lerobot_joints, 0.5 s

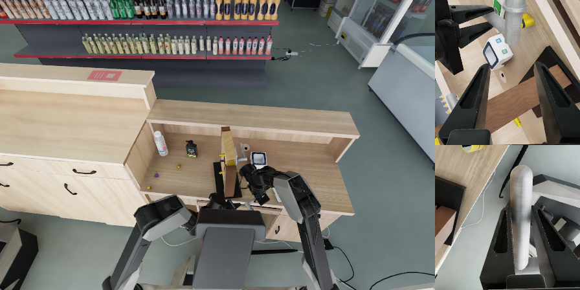R joints 30 127 -91 45 -17 89, 362 -177 144, 14 -16 -98, -87 -49 -5, 17. L joints -53 126 -52 -45 0 99, 294 -71 183, 46 -71 -53, -28 46 -85, 38. Camera -59 5 1013, 65 1 -76, 1 -100 0
{"right_j1.pos": 29.8, "right_j2.pos": 126.7, "right_j3.pos": -90.6, "right_j4.pos": 44.5, "right_j5.pos": -16.8, "right_j6.pos": 88.8, "right_grip.pos": 16, "left_j1.pos": -53.4, "left_j2.pos": 125.5, "left_j3.pos": -52.0, "left_j4.pos": -44.6, "left_j5.pos": 0.2, "left_j6.pos": 98.7, "left_grip.pos": 36}

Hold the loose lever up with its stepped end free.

{"right_j1.pos": 29.8, "right_j2.pos": 126.7, "right_j3.pos": -90.7, "right_j4.pos": 44.5, "right_j5.pos": -16.8, "right_j6.pos": 88.8, "right_grip.pos": 0, "left_j1.pos": -54.6, "left_j2.pos": 130.2, "left_j3.pos": -59.2, "left_j4.pos": -41.4, "left_j5.pos": -0.1, "left_j6.pos": 101.5, "left_grip.pos": 35}
